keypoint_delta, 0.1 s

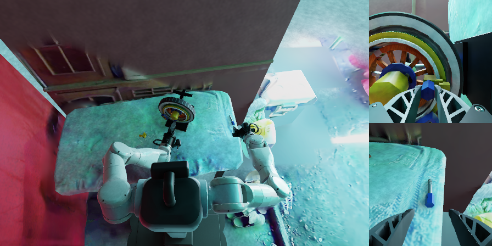R 353 1268 704, -21 57 80, 97 0 26, 51. L -62 1214 701, 30 -1 95, -7 100 4, 17. Camera 1320, 0 86 50, 100 0 0

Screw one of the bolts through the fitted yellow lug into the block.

R500500500504500501496500499 L499500500497485501497514501
